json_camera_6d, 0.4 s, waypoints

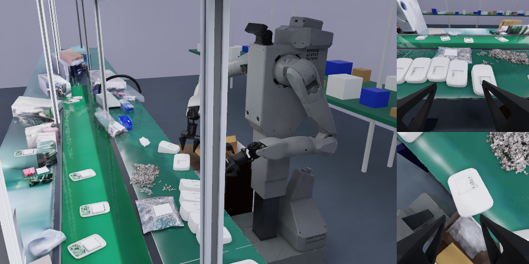R -59 104 2055, -16 99 -4, -92 -13 37, 69. L 94 183 1667, -87 45 -19, -36 -31 88, 89. Camera 883, 0 -94 -34
{"right": {"position": [-0.059, 0.104, 2.055], "rotation": [-0.357, -0.093, -0.930, -0.921, -0.131, 0.366], "gripper": 0.069}, "left": {"position": [0.094, 0.183, 1.667], "rotation": [-0.339, -0.834, -0.435, -0.355, -0.314, 0.880], "gripper": 0.089}}

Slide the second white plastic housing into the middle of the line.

{"right": {"position": [-0.057, 0.106, 2.071], "rotation": [-0.389, -0.090, -0.917, -0.906, -0.145, 0.398], "gripper": 0.069}, "left": {"position": [0.094, 0.181, 1.666], "rotation": [-0.339, -0.834, -0.435, -0.355, -0.314, 0.880], "gripper": 0.089}}
